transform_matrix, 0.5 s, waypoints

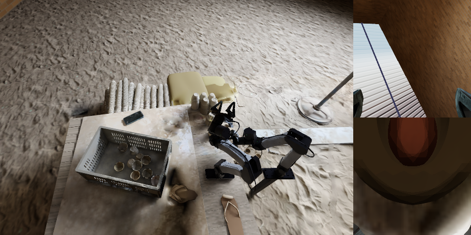R 209 156 94, 19 90 -39, 97 -24 -7, 68. L 256 223 463, 77 -49 42, 63 46 -62, 97. Camera -426 542 1255, 59 -2 -81, -2 -100 2
right matrix: 0.154 0.969 0.191 0.209 0.368 -0.236 0.899 0.156 0.917 -0.068 -0.393 0.094; gripper: 0.068
left matrix: -0.116 0.633 0.765 0.256 -0.740 0.459 -0.492 0.223 -0.663 -0.623 0.415 0.463; gripper: 0.097

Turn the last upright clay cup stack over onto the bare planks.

right matrix: 0.131 0.939 0.319 0.222 0.345 -0.345 0.873 0.183 0.929 -0.005 -0.369 0.039; gripper: 0.066
left matrix: -0.111 0.631 0.768 0.254 -0.753 0.451 -0.479 0.225 -0.649 -0.631 0.425 0.465; gripper: 0.098
